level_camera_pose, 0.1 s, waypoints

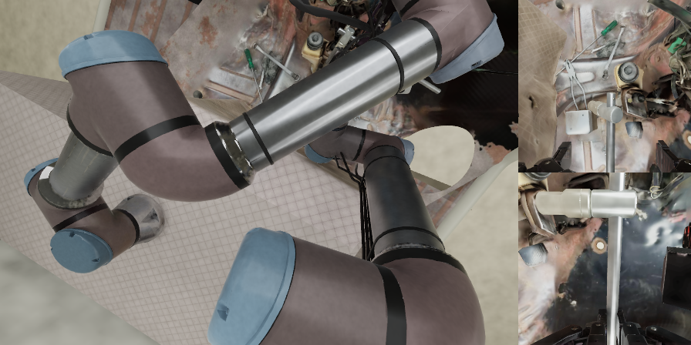R 177 711 168, 50 76 42, 47 -64 61, 13. L 118 655 224, -24 95 -20, 43 29 86, 87. Camera 1105, -21 96 -19, 98 22 0
R544678292550576542547436561013 L529664306476595480543529586087

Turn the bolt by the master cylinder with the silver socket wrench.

R545678292550576542547436560000 L527667305476595480542529586048
